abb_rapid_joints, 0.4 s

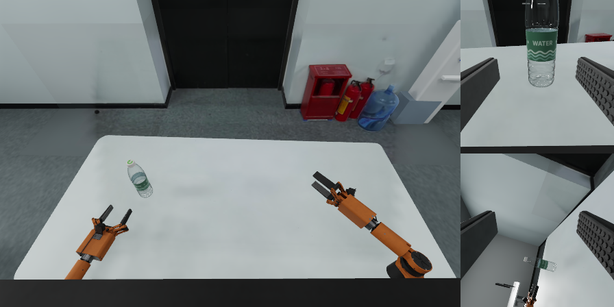R joints 87 -70 -87 -84 118 44 -31, 472 -277 292, 79 62 0, 21 -26 -94, 73. L joints -63 -82 94 -81 10 -31 -13, 467 429 101, 97 -21 -11, -21 -98 0, 72. Torso joints 22. Base. Camera 56 0 889, 66 0 -75, 0 -100 0
T_ROB_R: MoveAbsJ [87.1,-70.1,-86.6,-83.7,118.5,44.0,-30.6], vmax, fine, tool0;
T_ROB_R: g_MoveTo 72.6;
T_ROB_L: MoveAbsJ [-63.4,-81.5,94.4,-80.6,9.6,-31.1,-13.2], vmax, fine, tool0;
T_ROB_L: g_MoveTo 72.5;
Set_torso [21.9];
Set_base [0.0,0.0,0.0];

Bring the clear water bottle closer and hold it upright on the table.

Set_base [17.2,-10.7,0.0];
